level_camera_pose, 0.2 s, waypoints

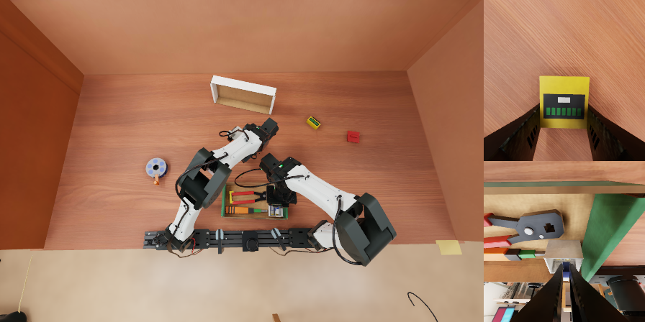R 132 824 82, -2 94 -34, 100 1 -5, 9. L 4 861 316, -25 94 22, 69 1 72, 56. Camera 878, 0 95 30, 100 0 0
R533706271498594466600501495009 L501715329475594522569501572056

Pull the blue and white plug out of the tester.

R534699274495595470599501485000 L501715329474594523570501572074
